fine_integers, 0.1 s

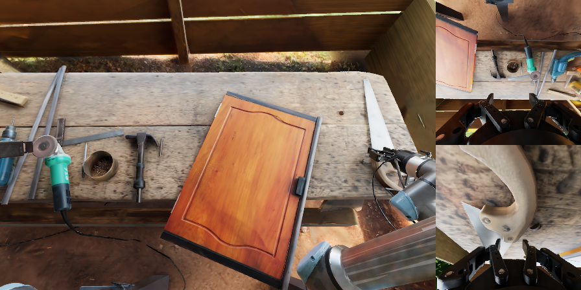R 534 -642 29, 67 1 -74, -2 100 0, 57. L 371 419 422, 49 -2 -87, 0 100 -2, 88. Camera 178 -1 814, 44 0 -90, -1 -100 0
53390,-64247,2882,-194,24085,82,5729,37093,41899,42249,-33,26248,-271,8760

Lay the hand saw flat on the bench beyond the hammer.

53397,-64295,2774,-259,24083,104,1642,37094,41900,42251,-32,26248,-271,8760
